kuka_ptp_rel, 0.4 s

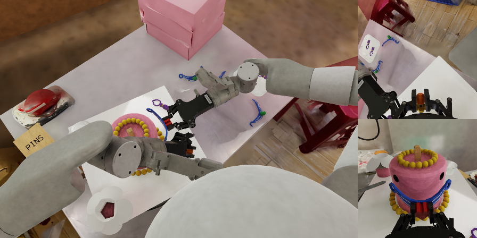R joints 82 64 -110 -99 74 -21 50, 365 -67 270, -1 99 -17, 100 1 0, 22. L joints -95 38 85 -125 -36 31 -50, 252 -70 313, -3 -60 -80, -68 59 -42, 13. Camera 108 37 897, 37 -19 -91, -47 -89 0

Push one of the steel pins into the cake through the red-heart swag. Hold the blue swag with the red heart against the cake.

R: PTP_REL {A1 0.06, A2 -1.99, A3 0.22, A4 -0.18, A5 0.38, A6 1.04, A7 -1.31}
R: GRIP(8.4)
L: PTP_REL {A1 -0.03, A2 0.90, A3 0.65, A4 -0.06, A5 0.86, A6 -0.27, A7 -0.13}
L: GRIP(0.0)
